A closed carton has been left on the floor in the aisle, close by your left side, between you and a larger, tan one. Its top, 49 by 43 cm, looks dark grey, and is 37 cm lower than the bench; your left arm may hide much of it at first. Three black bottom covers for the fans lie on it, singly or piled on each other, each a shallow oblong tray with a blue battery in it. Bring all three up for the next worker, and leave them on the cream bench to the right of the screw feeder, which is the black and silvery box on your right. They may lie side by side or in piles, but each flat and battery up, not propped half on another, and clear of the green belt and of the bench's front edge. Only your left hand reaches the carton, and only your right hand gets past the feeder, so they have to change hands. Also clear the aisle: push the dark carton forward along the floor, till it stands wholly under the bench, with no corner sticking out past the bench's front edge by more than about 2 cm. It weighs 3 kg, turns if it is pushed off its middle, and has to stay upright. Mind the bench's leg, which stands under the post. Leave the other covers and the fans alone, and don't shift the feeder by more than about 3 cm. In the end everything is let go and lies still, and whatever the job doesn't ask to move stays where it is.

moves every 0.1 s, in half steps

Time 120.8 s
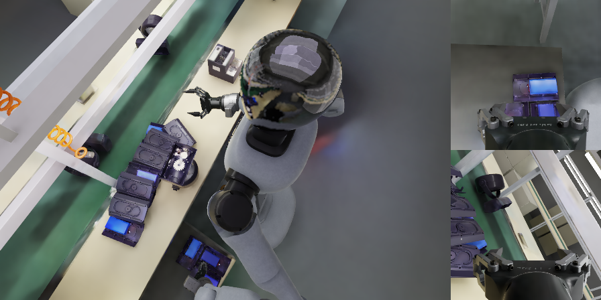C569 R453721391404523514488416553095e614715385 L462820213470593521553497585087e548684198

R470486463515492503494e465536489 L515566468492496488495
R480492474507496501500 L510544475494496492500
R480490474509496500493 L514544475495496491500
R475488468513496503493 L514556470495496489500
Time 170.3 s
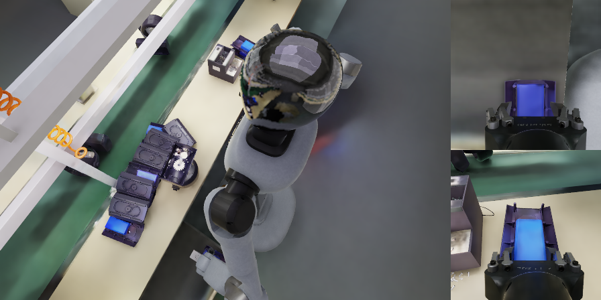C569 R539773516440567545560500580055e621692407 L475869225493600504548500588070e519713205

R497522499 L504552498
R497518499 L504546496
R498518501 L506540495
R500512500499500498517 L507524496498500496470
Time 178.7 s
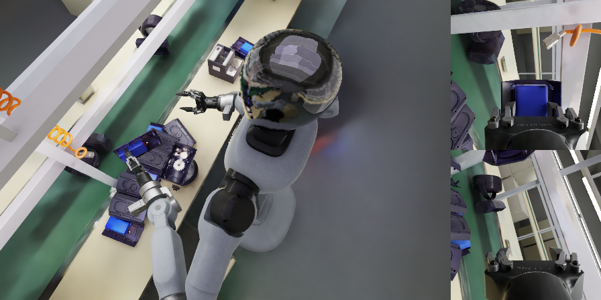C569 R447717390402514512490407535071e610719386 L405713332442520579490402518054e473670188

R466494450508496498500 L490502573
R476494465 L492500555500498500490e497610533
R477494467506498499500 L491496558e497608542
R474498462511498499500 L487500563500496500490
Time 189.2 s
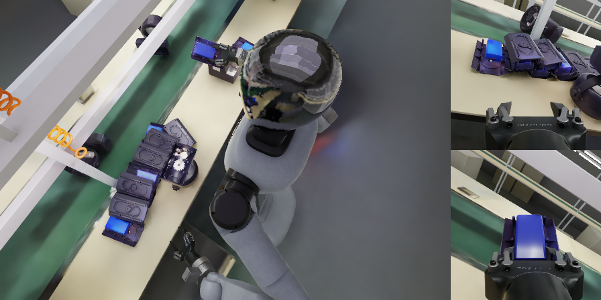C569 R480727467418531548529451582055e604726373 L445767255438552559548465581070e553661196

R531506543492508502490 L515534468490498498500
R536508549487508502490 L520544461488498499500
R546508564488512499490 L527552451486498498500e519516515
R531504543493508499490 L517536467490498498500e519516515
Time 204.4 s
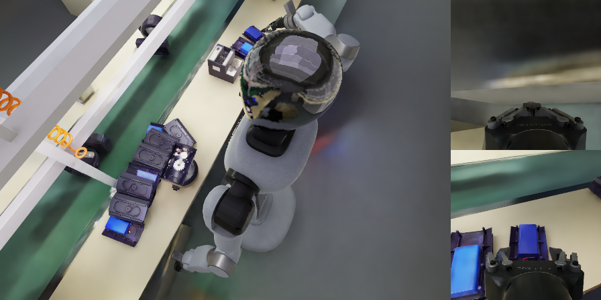C569 R559759543450567554573500568071e617682420 L426884215455588487532529590001e502736235

L485512501
L468506512501500502500
L470502511
L475502508501500502500
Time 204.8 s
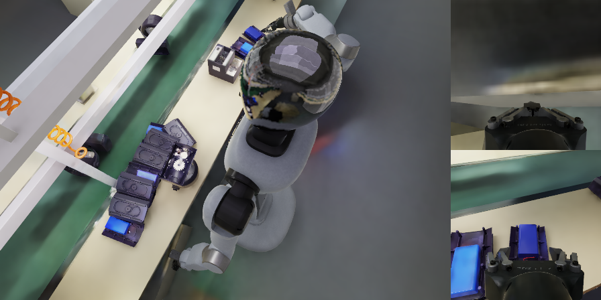C569 R559759543450567554573500568071e617682420 L422885216454588487531529590000e496737238

L471500510
L471500513501502502500
L468498512
L461494515502502504500
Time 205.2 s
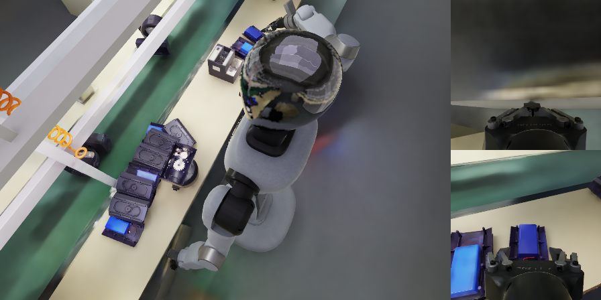C569 R559759543450567554573500568071e617682420 L420886217455588486531529590000e492737240

L454490519503502505500
L448488522504502507500
L441486525504502507500
L434484529505502509500
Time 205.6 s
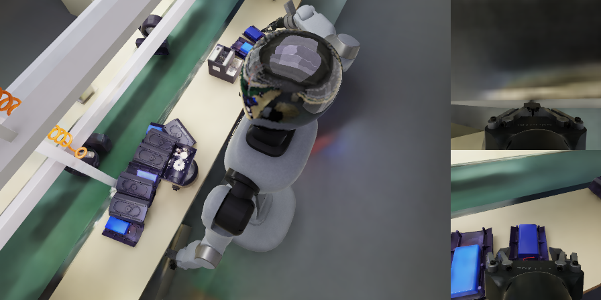C569 R559759543450567554573500568071e617682420 L418887217456589486531529591000e489737242

L429482529503502510500
L442480523503502510500
L455482518502502508500
L491478505502502504514
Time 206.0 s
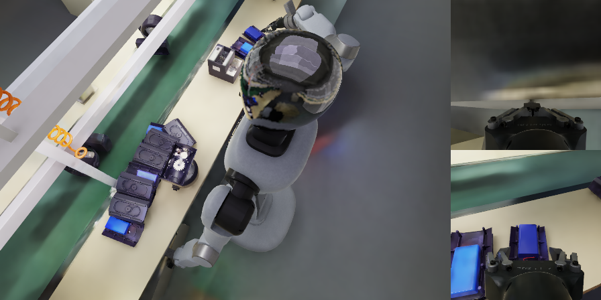C569 R559759543450567554573500568071e617682420 L415886219455588487530529591001e488737242

L521474494501502502507
L542474485
L532486493498502501500
L527482500499502498514
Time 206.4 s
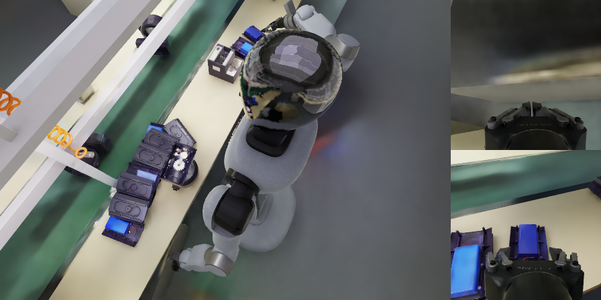C569 R559759543450567554573500568071e617682420 L423882216455588486531530590007e502736235

L527470504499502498514
L543466496499502498525
L539464502499502498518
L536462504499500498526
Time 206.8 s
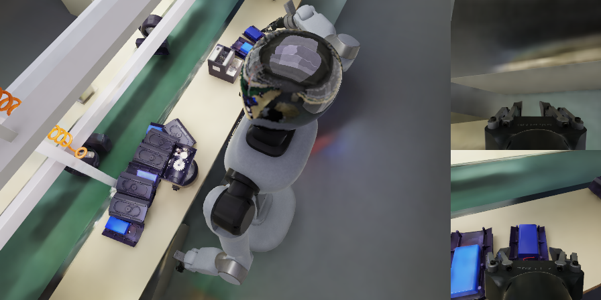C569 R559759543450567554573500568071e617682420 L432876214457589485532530590035e514732228

L536462504499500498518
L538462503499502498526
L537462502499502498518
L528472502500500500517
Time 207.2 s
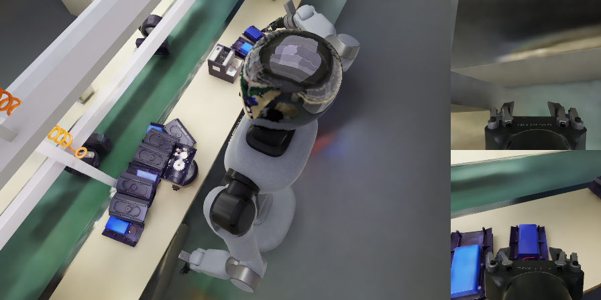C569 R559759543450567554573500568071e617682420 L441869214459590484533531589063e525727224

L517480503502500499509
L504490504502500499505
L497496504
L496498504
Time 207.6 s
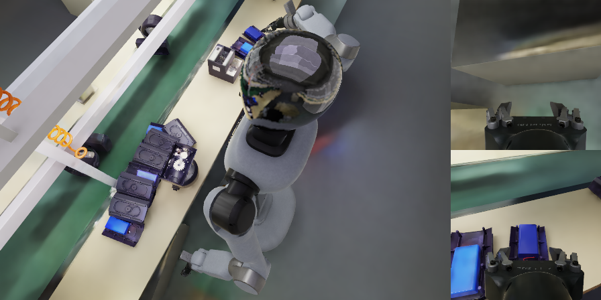C569 R559759543450567554573500568071e617682420 L443867214460590484533530589070e527726223

L496498502
hold
hold
hold
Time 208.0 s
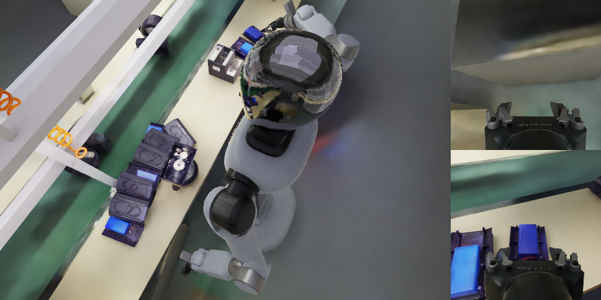C569 R559759543450567554573500568071e617682420 L442867214460590485533530589070e527726223

hold
hold
hold
hold
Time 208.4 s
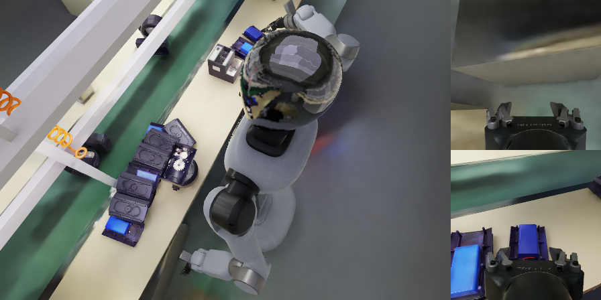C569 R559759543450567554573500568071e617682420 L442867214460590485533530589070e527726223

hold
hold
hold
hold
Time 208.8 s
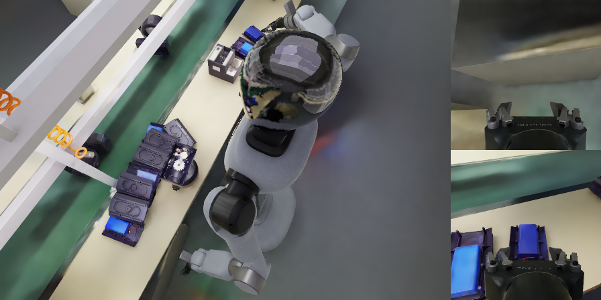C569 R559759543450567554573500568071e617682420 L442867214460590485533530589070e527726223

done
